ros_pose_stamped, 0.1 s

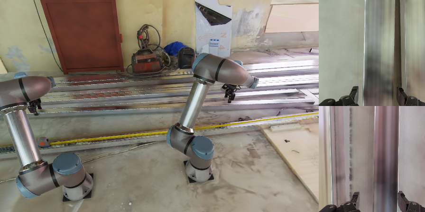R 534 -728 76, 1 0 -100, -100 7 -1, 67. L 643 714 46, 0 0 -100, 100 -7 0, 66. Camera -620 -10 1003, 77 -12 -62, -15 -99 0
right_pose: {position: {x: 0.5339, y: -0.7282, z: 0.0760}, orientation: {x: -0.682, y: 0.731, z: -0.004, w: 0.002}}
right_gripper: {position: 0.0666}
left_pose: {position: {x: 0.6426, y: 0.7143, z: 0.0463}, orientation: {x: -0.732, y: -0.682, z: -0.001, w: 0.001}}
left_gripper: {position: 0.0661}

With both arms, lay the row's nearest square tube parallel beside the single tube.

right_pose: {position: {x: 0.5288, y: -0.7284, z: 0.0769}, orientation: {x: -0.681, y: 0.732, z: -0.004, w: 0.002}}
right_gripper: {position: 0.0656}
left_pose: {position: {x: 0.6428, y: 0.7144, z: 0.0464}, orientation: {x: -0.732, y: -0.682, z: -0.001, w: 0.000}}
